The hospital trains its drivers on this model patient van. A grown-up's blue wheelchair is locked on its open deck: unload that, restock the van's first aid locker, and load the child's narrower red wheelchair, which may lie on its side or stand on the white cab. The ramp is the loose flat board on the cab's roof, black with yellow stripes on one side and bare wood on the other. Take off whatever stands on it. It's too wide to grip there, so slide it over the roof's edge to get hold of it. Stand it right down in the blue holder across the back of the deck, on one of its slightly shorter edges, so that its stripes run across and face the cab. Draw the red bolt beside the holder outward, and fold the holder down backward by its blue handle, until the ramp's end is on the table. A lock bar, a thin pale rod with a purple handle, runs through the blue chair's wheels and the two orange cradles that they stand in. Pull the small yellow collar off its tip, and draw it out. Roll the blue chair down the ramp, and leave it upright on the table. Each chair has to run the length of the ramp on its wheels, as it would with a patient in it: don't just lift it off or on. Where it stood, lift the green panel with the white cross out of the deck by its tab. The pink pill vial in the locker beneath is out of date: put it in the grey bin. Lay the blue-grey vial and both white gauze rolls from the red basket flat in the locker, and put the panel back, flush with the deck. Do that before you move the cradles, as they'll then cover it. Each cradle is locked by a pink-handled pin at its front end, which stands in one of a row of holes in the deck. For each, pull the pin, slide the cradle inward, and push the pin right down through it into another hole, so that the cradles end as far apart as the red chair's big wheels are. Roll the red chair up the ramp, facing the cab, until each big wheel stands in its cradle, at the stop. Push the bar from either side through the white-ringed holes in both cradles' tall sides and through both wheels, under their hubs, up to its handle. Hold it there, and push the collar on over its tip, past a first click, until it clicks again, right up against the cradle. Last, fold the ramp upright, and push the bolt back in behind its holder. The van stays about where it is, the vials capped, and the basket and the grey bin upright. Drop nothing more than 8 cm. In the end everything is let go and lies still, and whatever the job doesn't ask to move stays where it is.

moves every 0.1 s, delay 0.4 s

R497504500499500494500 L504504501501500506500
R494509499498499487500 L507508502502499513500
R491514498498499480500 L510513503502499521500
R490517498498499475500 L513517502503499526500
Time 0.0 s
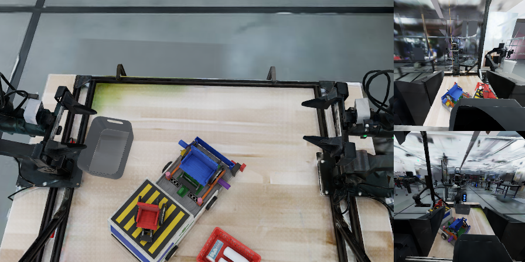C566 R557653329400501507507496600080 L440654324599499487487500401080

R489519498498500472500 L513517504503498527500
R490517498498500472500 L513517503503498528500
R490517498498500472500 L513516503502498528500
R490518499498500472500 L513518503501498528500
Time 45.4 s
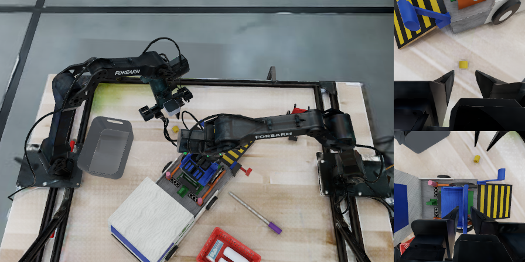C566 R501719333478596515563502578007 L475742373519592466413499450039

hold
hold
hold
hold
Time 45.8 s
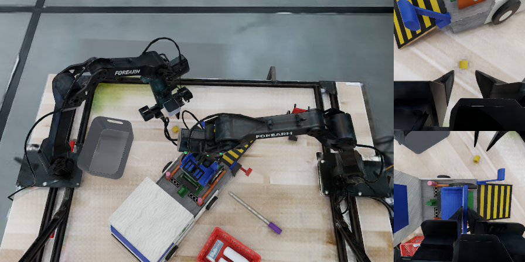C566 R501719333477596515562502578007 L475742373519592466413499450039

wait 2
R504503506500500500508
R508507512
R512506516
R514506518
R500500500500500500500 L500500500
R500500500 L500500500
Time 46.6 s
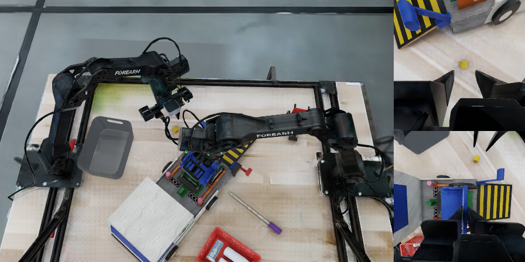C566 R502719335476596515562503578007 L475742373519592466413499450039

R498500494
R502502504
hold
hold
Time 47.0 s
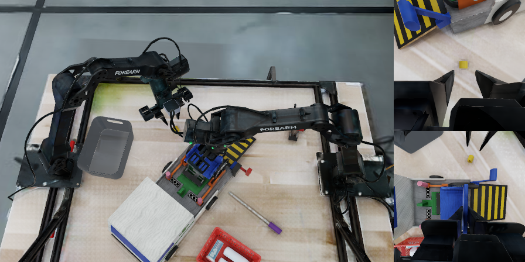C566 R504721335478596515562502578007 L475742373519592466413499450039

hold
R502501505500499500500
R506503510501498500500
R508503514
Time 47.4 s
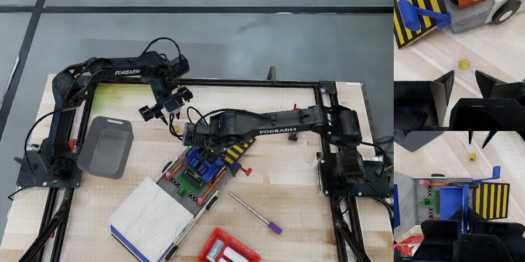C566 R504721337478596515563503578007 L475742373519592466413499450039

R508504513
R510504515
R513506517
R514507518498500501500
R513507518496500503500
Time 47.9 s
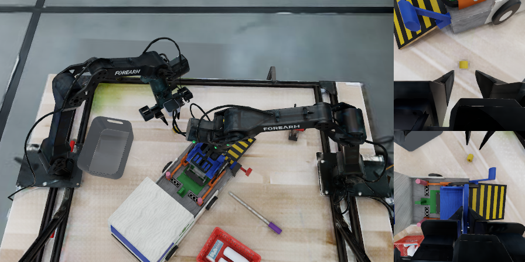C566 R507721341477596515561503579007 L475742373519592466413499450039

R513508518494500504500 L503494493500492503500
R512507516493499505500 L506489486500484506500
R514508519492499506500 L511482475499475509500
R517510521492499506500 L515478467498469511500
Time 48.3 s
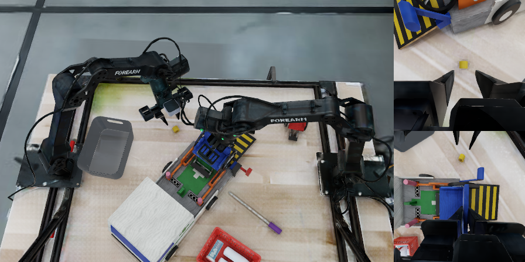C566 R512723348475596513562506579007 L475742373519592466413499450039

R518511524493500505500 L518476457498465512496
R518510524494500504500 L519476452499463513500
R519511524496500502500 L516480449499463512495
R519510524 L516482448500462511500
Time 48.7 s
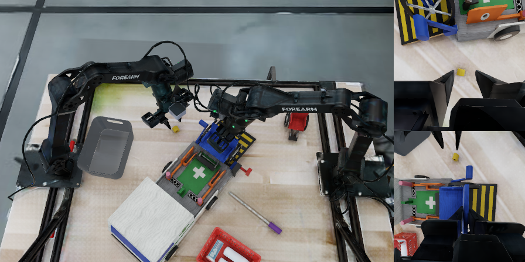C566 R518725355466594502560519577007 L479736363518594471433490426039

R519510524 L513487446501462510500
R520511525 L511490444502461509500
R519511524 L507498445502459508500
R519510524 L505503447503459508500
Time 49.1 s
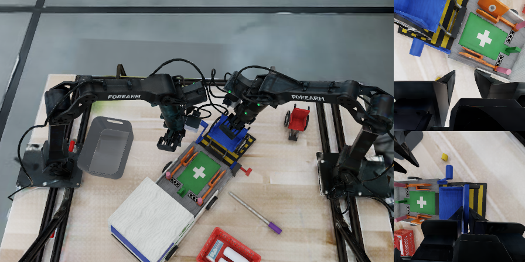C566 R526729365463593497560526576007 L486727343514597480481483403034

R518510523 L499509456503460509495
R517510521 L495512464503460509495
R515508518501499499500 L491511476502468508500
R514507517502499498500 L492508486502475507500
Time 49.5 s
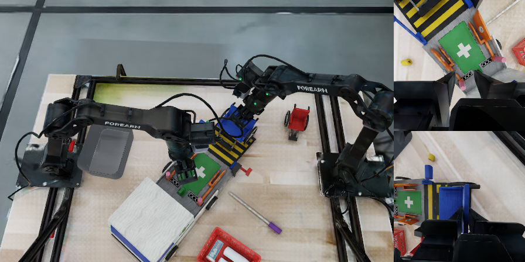C566 R534732375462593497560527576007 L489726321510599491537488408034

R513503517506500495500 L496503495501487504500
R514501519509501492500 L499501498501496501500
R515501518512501490500
R515502517513501489500
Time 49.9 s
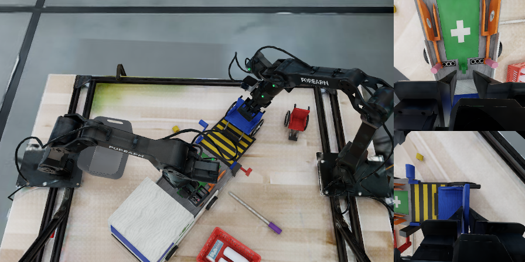C566 R540735382462592498558526577007 L486730310501600499574498433029

R514503516508500492500
R513502516504500497500
R508501510
R503502502
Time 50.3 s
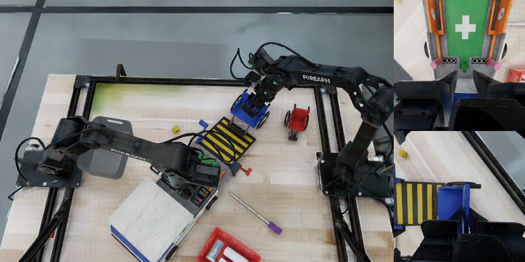C566 R546735389474596512561507579007 L486730310500600500577500436029

R500502499
hold
hold
hold
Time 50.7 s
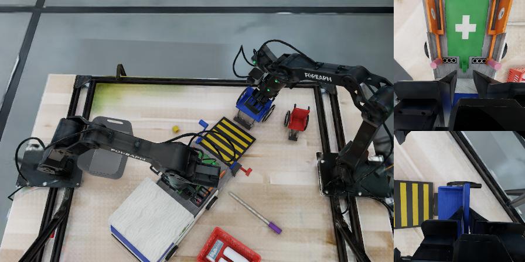C566 R549735393476596516561502579007 L486730310500600500577500436029

R501492496499499499490 L500507500
R502483493 L500513500
R502478480498496501494 L500517500
R502477468497494502494 L500519501
R505482460498493501494 L501518500
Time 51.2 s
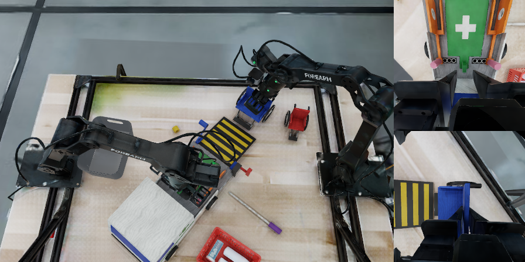C566 R549735392477596515561502579007 L486731310500600500577500437029

R508486458500494501494 L500516499
R512491459501496501494 L500509500500500500470
R514495459501496500494 L500503500500500500470
R517500460501496499494 L500501501500500500483
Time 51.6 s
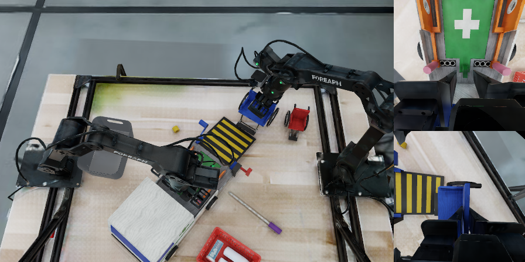C566 R550726381476597510555505583007 L486738310500600500577500437029

R518504461502496499494 L500500500500500500491
R520510463502497499494 L500501500500500500491
R521514465502497499494 L501500500500500500491
R518518471 L499496501
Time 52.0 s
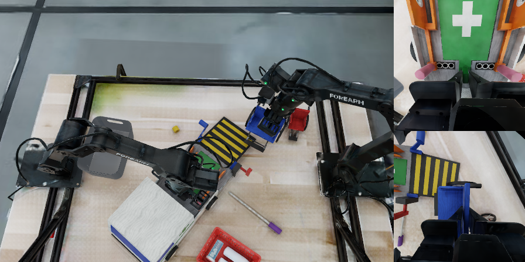C566 R555724364475596509549504587007 L486740310500600500577500436009

R514520477499500501494 L500491500
R507517487 L500483499
R502513495 L500476499
R499506500501501501526 L500476500
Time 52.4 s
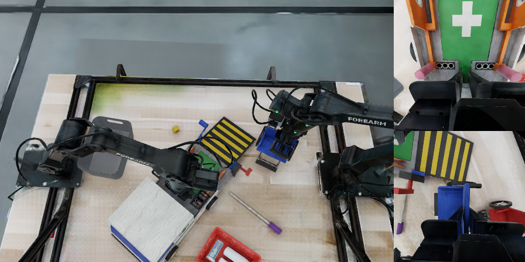C566 R562730349477597510545501589007 L486740310500600500577500436009

R499502500500500501526 L500478500
R499500500500500500521 L501487500
R500500501500500500505 L500495500
hold
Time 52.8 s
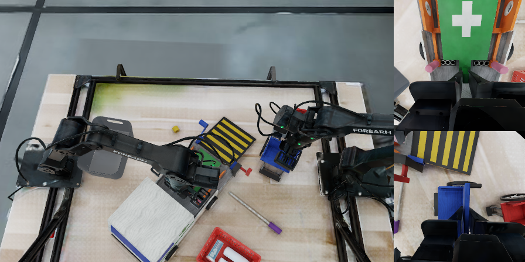C566 R564735346476596510546502589011 L486732310499600500577500436009

hold
hold
hold
hold
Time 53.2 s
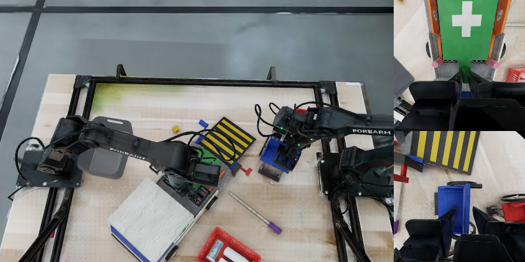C566 R564735346476597511547502588032 L486729310500600500577500436009

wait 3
R503490498 L504495508502502499491
R505480497 L507490517504503499491
R507469496 L508485533506505499491
R510465494 L507484543507507500491
R499469480500494496500 L503484553506510501491
R488476466501489492500 L498486557504512503491
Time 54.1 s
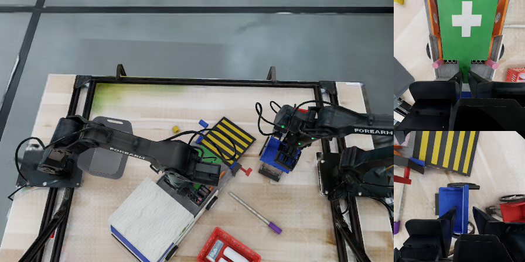C566 R565731345475596511546502589032 L488727313502600502576500435009

R476488455502482491500 L493489559502512503491
R470498450501477491500 L490492559500513503492
R466503449503473492500 L487495559499514503492
R464503451504472493500 L485497558497514502491
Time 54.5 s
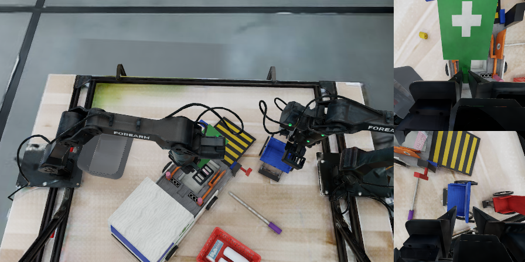C566 R564719338479597509539500592032 L489721332501600509567506426009

R462503451505472495500 L484501557496515501491
R461504452505472496500 L483505557495516500491
R461505453506472497500 L485514555494518498491
R461506454506473498500 L487521554495519496491
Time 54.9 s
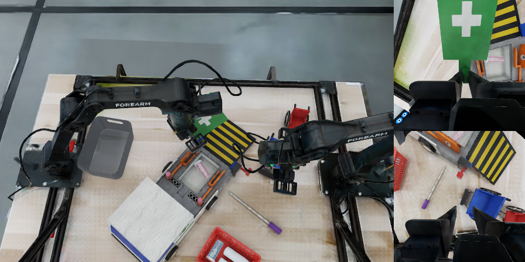C566 R550719318488599507505494600032 L485719357498600508552508415009

R461508453506473499500 L488533547497521497491
R462509452505473499500 L488542541499523498491
R463513453504473499500 L484546530500525500491
R465515453503473498500 L479546522502525502491
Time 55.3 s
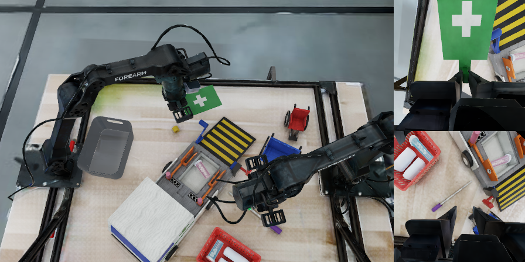C566 R533722299490599510467487593032 L480723379502600500531499405009

R470517456501475498500 L480538511502521504491
R474517458500476497500 L482529507502516504491
R483515468498483496500 L490519503501508502491
R490512476497488496500 L495515500
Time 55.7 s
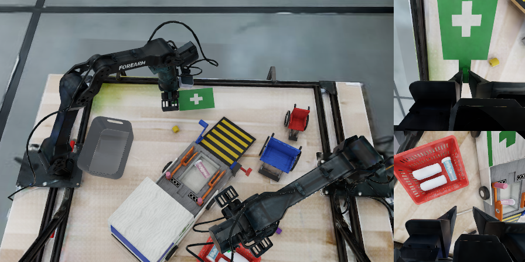C566 R518727279488599510434484574032 L473740392502600498497498400009

R496507488498494498500 L500507500500500500519
R499502496 L500503499500500500519
L500501499500500500516
hold
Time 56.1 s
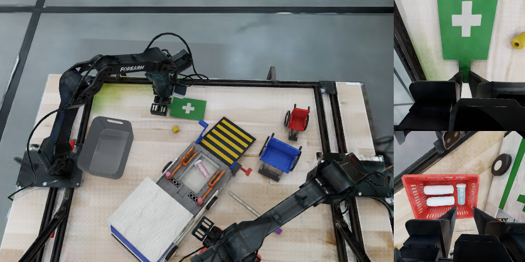C566 R511734266491599505417489555032 L468749394499600500483500401009

hold
hold
hold
hold
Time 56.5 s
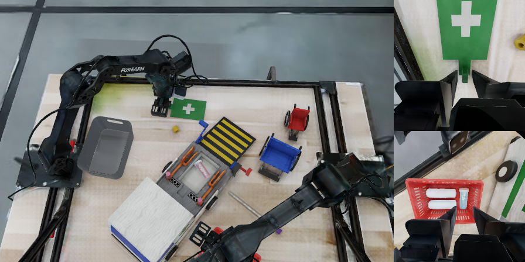C566 R510734265491600504416490553032 L468750394499600500483500401027

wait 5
R500506499 L500490500
R498512500 L500480500
R498516501 L505469493499498500500
R498516501500501500500 L507464483497495501500
R498516501 L515469466497488502506
R498516501 L521477452496483502506
R498516501 L524483446497480502508
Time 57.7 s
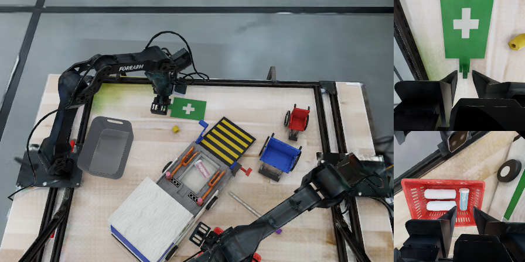C566 R510738265491600504416490553032 L469744393498600500484499401027

R498515501 L523484447498479502505
R498516501 L522486447500478502507
R498514501500501500500 L522486446500478502505
R499508501500501500468 L522488445501476501507
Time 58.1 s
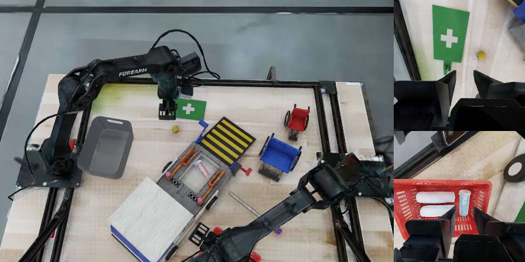C566 R509744266491600504416490554032 L476733376496600494505495400034

R500503500500500500468 L522490444502475501505
R500501500500500500479 L523493445504475500507
R500501499500500500479 L522496445504474499505
R500501500500500499479 L521500450503476497506
